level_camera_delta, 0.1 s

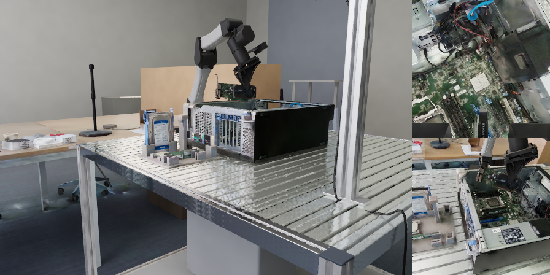R 157 40 1322, 47 88 -6, 18 -16 -97, 12. Camera 283, 0 18 98, 100 0 0

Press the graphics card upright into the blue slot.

R516532505499473505488
